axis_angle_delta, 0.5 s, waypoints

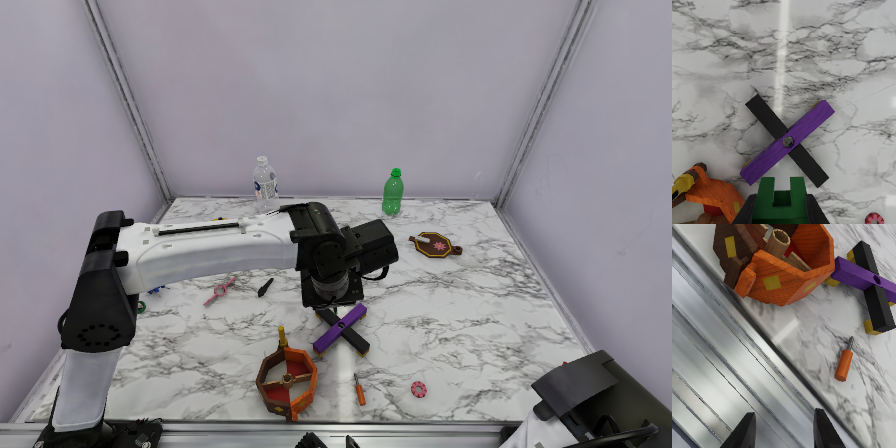R -16 -19 48, 76 26 -59, 59 -66 47, 30. L 213 0 156, 41 -5 -91, 9 -99 9, 30. Camera -174 1 659, 77 -1 -64, 0 -100 1

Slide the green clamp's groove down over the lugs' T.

right position: -2.2 0.0 0.5; rotation: 0.37 -0.87 0.33 10.0; gripper: 3.1
left position: -7.5 2.4 -0.9; rotation: 0.19 0.83 0.53 6.0; gripper: 1.8
